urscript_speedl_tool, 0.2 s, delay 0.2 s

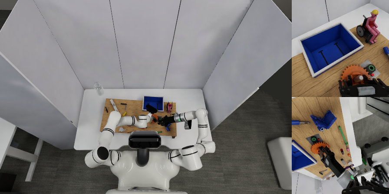R 127 1213 457, -78 63 3, -24 -25 -94, 14. L 88 1388 564, 28 87 41, 84 0 -55, 34. Camera 1510, 2 87 48, 100 -2 0

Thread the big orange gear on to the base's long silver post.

speedl(in_tool([0.000, 0.000, 0.000, 0.00, 0.00, 0.00]), a=5) # right
rq_move(199) # right
speedl(in_tool([0.004, -0.004, -0.010, 0.00, 0.00, 0.00]), a=5) # left
rq_move(46) # left
